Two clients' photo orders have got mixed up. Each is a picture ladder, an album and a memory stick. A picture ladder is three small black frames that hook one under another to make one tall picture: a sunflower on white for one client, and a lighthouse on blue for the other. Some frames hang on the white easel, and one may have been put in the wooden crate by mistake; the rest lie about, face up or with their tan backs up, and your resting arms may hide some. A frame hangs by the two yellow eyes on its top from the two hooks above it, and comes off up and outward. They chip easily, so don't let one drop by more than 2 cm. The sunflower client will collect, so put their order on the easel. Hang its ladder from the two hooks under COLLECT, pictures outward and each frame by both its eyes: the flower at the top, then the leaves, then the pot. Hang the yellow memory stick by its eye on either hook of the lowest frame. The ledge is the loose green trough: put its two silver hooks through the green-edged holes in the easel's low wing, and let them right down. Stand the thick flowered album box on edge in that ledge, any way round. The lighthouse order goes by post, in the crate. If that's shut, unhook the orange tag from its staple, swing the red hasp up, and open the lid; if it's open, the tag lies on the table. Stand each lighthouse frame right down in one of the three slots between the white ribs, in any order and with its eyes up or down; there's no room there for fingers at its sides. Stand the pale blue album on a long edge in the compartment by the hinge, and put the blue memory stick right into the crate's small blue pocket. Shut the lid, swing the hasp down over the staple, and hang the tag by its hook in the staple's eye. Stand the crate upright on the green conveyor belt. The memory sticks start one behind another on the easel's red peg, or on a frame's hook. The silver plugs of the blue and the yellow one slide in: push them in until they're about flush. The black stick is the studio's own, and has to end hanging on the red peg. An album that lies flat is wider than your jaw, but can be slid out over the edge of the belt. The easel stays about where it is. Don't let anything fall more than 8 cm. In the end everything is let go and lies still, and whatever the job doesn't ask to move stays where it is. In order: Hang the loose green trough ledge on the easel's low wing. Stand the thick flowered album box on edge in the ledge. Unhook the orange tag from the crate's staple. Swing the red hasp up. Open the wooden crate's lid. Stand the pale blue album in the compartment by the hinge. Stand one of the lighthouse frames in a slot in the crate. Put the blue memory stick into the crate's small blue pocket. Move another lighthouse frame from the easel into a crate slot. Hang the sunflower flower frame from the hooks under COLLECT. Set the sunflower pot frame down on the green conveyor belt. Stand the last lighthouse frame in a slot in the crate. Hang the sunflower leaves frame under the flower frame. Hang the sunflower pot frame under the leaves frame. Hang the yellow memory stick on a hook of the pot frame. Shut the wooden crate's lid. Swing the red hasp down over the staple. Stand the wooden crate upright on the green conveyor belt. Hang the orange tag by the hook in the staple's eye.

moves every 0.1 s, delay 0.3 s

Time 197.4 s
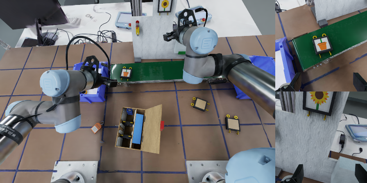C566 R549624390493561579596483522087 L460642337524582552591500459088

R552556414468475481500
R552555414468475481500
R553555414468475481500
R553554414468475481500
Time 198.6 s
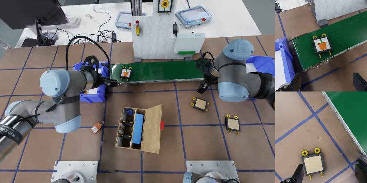C566 R585663330506600508553490584087 L460642337524582552591500459088

R515543483494496497500
R509531490497498498500
R505520495
R503512497
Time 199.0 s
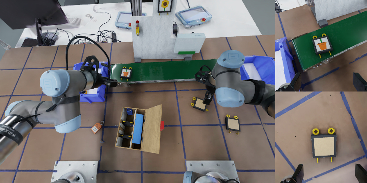C566 R593674319515599494543499590087 L460642337524582552591500459088

R502506499
R501503500
R501502500
hold
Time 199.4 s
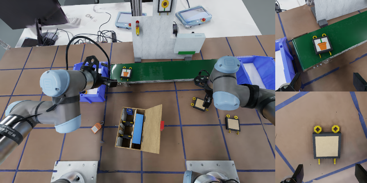C566 R594680317516598492542500591087 L460642337524582552591500459088

hold
hold
hold
hold
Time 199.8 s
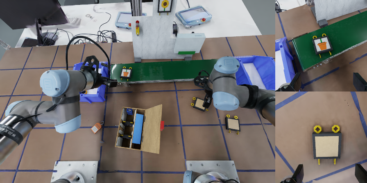C566 R594681317516598492542500591087 L460642337524582552591500459088

R501507500
R502514499
R505530498
R507544497
R508550497
R508552497
R507546497
R506539497
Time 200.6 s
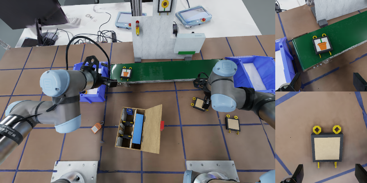C566 R595687317516598492542500591087 L460642337524582552591500459088

R505530497
R504523498
R502515499
R501509499
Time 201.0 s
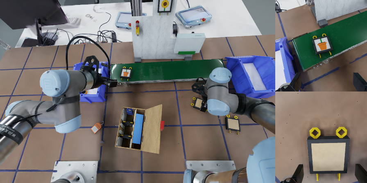C566 R597698316516598492542500591087 L460642337524582552591500459088

R501505500500499500473
R500502500500499500473
R500501500500500500473
hold
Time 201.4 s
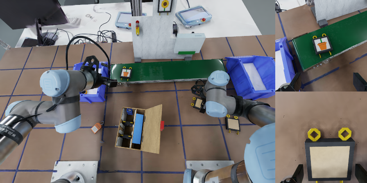C566 R598703316516598492542500591087 L460642337524582552591500459088

R500500500500500500484
R500500500500500500487
R500495500500500500487
R500489500500500500487
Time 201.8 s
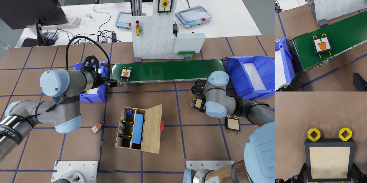C566 R598703316516598492542500591072 L460642337524582552591500459088

R500478500
R500467501
R500465501
R500466501
R500475501
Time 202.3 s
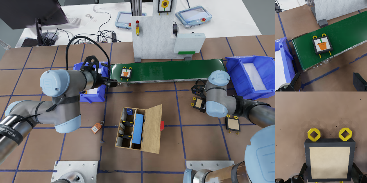C566 R598701315516598492542501591072 L460642337524582552591500459088

R500483501
R500490501
R500494501
R500497501
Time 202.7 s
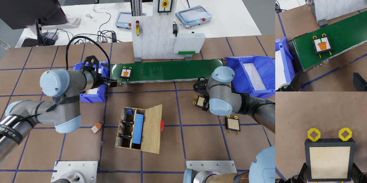C566 R598694315516598492542501591072 L460642337524582552591500459088

hold
hold
hold
hold
